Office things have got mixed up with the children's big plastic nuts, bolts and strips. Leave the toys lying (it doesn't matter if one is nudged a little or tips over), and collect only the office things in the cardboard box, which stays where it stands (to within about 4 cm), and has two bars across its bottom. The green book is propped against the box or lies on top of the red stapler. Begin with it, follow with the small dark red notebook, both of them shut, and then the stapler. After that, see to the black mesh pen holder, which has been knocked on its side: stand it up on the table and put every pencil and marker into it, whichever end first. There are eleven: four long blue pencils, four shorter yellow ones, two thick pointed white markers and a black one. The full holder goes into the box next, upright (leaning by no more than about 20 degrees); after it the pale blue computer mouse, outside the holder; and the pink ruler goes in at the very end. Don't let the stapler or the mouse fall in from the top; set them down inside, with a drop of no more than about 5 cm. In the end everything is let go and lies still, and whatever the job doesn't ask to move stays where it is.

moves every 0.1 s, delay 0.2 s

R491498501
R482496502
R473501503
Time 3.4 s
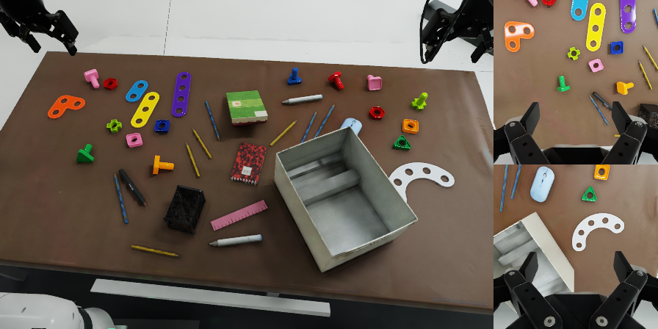C559 R603621380501600504599499489087e594577261 L389629402502600504599499484087e390579282

R466506504
R465511504501498497500
R467515505503496494500
R469519506505493490500
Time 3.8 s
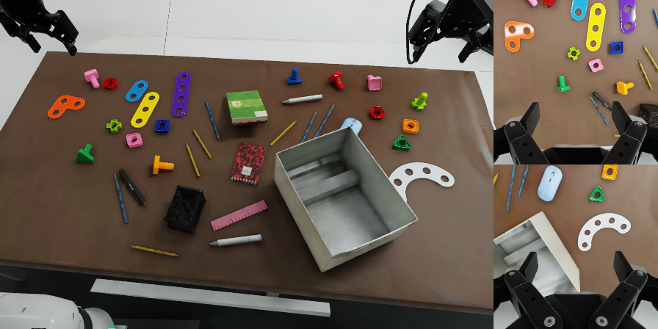C559 R595621380501600504599499490087e593577261 L389629402502600504599499484087e390579282

R471520505507491487500
R471520502508489486500
R472519500508488486500
R473518497508488486500
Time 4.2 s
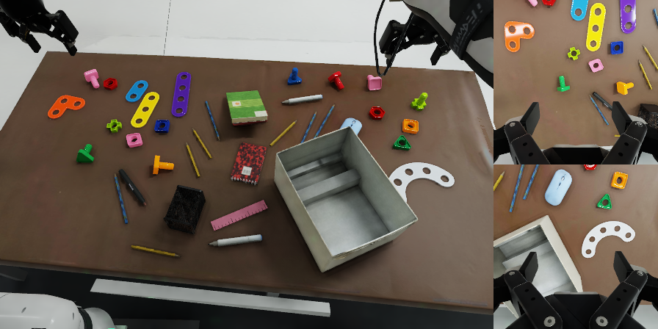C559 R585627384508599507600492498087e591577261 L389629402502600504599499484087e390579282

R474517496509488485500
R475517496509488485500
R474517496510488485500
R474516496510488486500
